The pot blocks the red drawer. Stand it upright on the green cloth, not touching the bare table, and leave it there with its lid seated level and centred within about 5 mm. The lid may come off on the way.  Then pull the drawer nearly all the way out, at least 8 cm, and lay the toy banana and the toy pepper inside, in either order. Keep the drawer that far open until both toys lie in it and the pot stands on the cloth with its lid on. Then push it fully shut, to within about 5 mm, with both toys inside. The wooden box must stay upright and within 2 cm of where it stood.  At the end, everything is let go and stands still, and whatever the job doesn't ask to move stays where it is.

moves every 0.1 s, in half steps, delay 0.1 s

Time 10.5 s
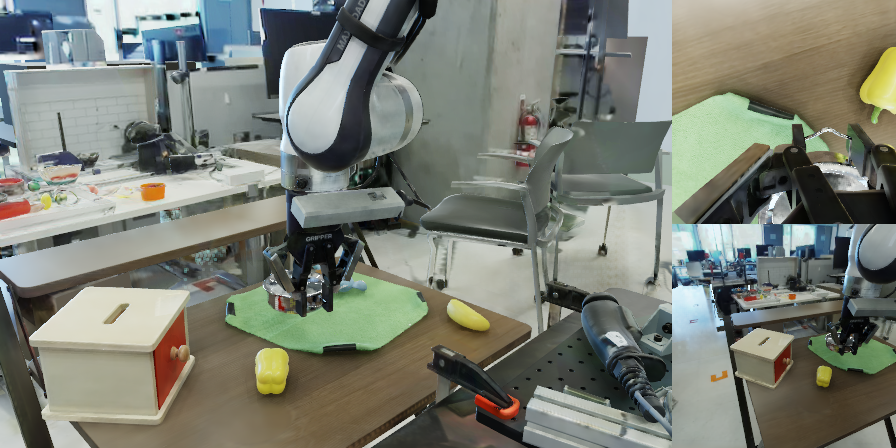C518 R493594442499600500410499456036e561447393

R514540585501508496490
R508558563501506496490
R503572542
R499570525
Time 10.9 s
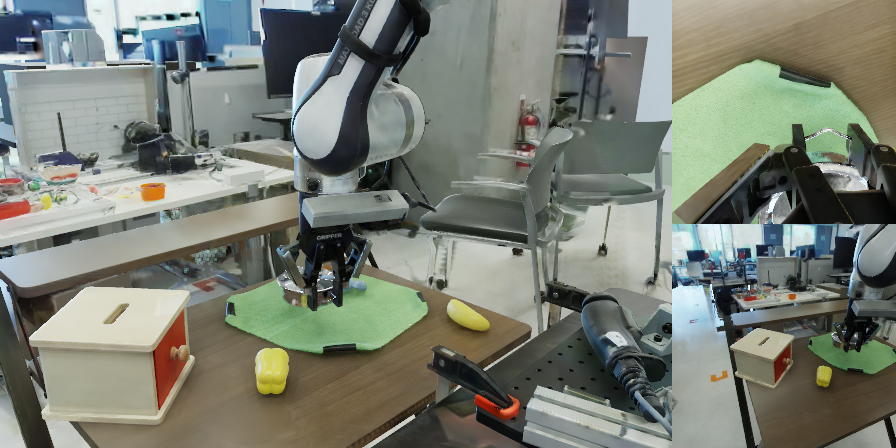C518 R496601451500600499408499460036e560453398

R494564517
R492546516
R489532517
R490520515
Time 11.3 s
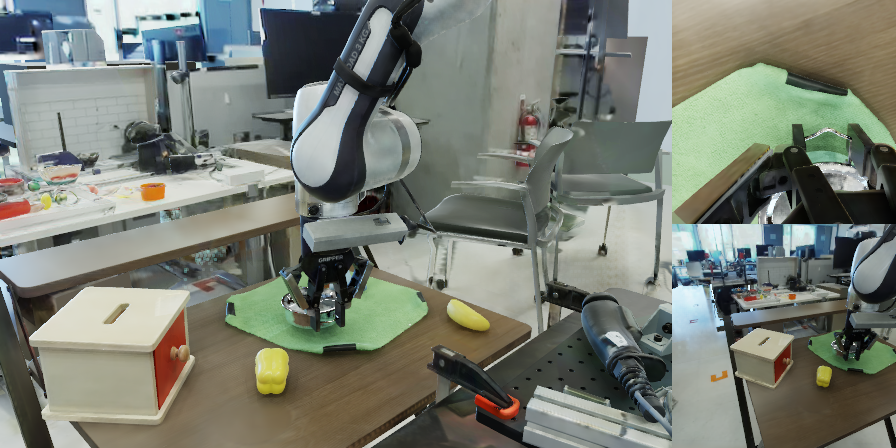C518 R496607451501600498408500460036e558458400

R492514516
R492510514
R495510513
R495510513
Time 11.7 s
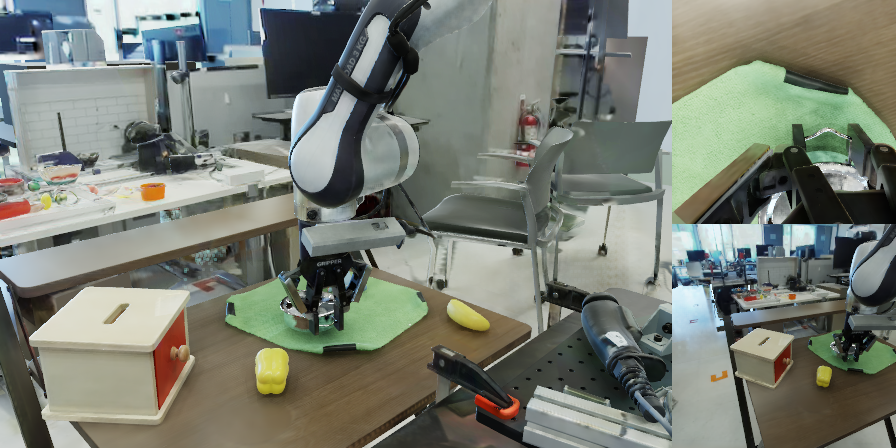C518 R496608452501600498408500460036e557459401

R495510513
R495508513504498501522
R495508513504498501522
R502492501504500501522
R509478488502500501514
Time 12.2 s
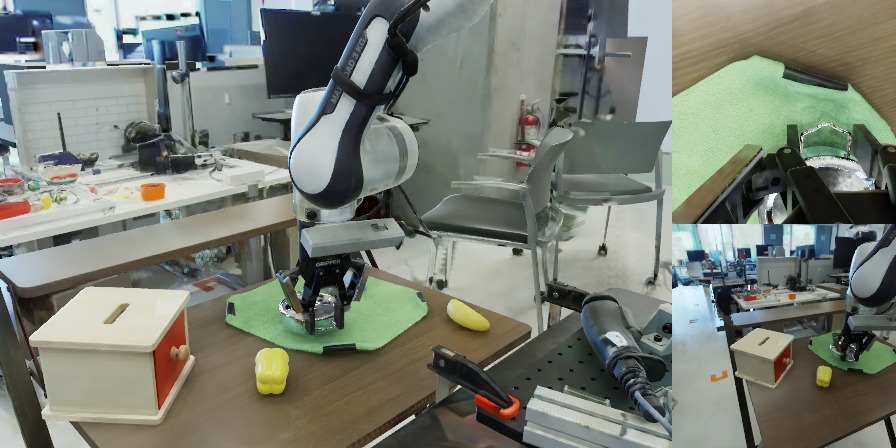C518 R495608453500600499409499460056e558459401

R513448477
R517418468
R507406449503506499510
R499408431505512498510
